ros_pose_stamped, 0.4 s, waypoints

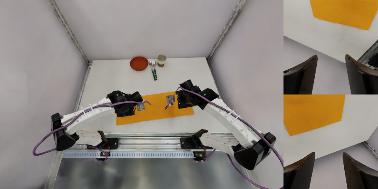R 247 -248 177, 48 3 -88, 87 14 48, 53. L 186 177 176, 40 12 -91, -90 -11 -41, 54. Camera -111 16 854, 49 3 -87, 0 -100 -4
right_pose: {position: {x: 0.2468, y: -0.2476, z: 0.1768}, orientation: {x: 0.634, y: 0.732, z: 0.173, w: 0.177}}
right_gripper: {position: 0.0532}
left_pose: {position: {x: 0.1857, y: 0.1769, z: 0.1764}, orientation: {x: -0.737, y: 0.641, z: -0.112, w: 0.182}}
left_gripper: {position: 0.0543}

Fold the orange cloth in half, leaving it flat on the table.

right_pose: {position: {x: 0.2488, y: -0.2409, z: 0.1828}, orientation: {x: 0.631, y: 0.734, z: 0.189, w: 0.164}}
right_gripper: {position: 0.0547}
left_pose: {position: {x: 0.1903, y: 0.1650, z: 0.1789}, orientation: {x: -0.738, y: 0.640, z: -0.133, w: 0.169}}
left_gripper: {position: 0.0548}
